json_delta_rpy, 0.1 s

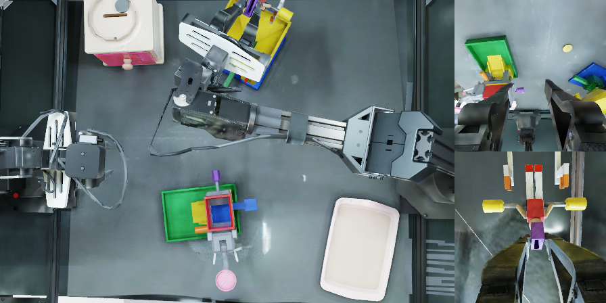R 276 -22 278, 82 -44 -37, 48 88 1, 13. L 19 235 222, 1 -49 -87, 100 1 1, 36. Camera 6 -4 876, 5 3 -100, 1 -100 -3

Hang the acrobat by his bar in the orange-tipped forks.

{"right": {"position": {"x": 0.6, "y": 0.3, "z": -2.7}, "rotation": {"roll": 0.1, "pitch": 0.3, "yaw": -0.1}, "grip": 0.00}, "left": {"grip": 0.63}}
